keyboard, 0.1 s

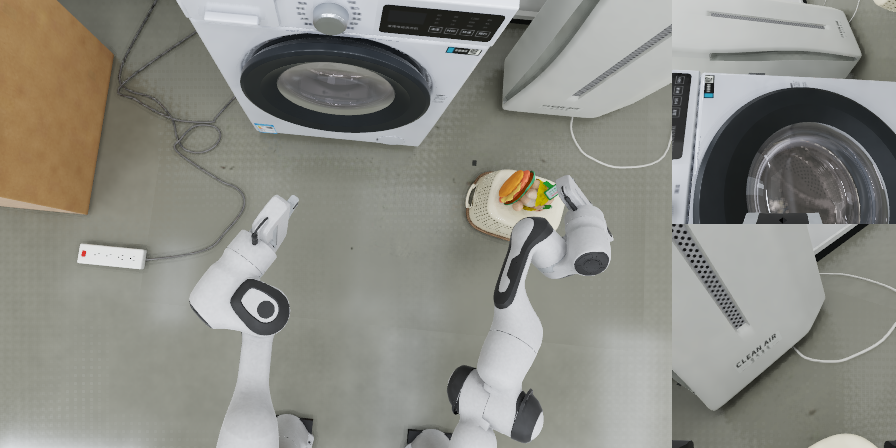R 682 1102 198, 33 64 69, 69 34 -64, 78. L -89 825 130, 56 26 78, -15 97 -21, 0. Camera 1452, 0 99 10, 100 0 0

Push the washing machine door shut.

R> r1
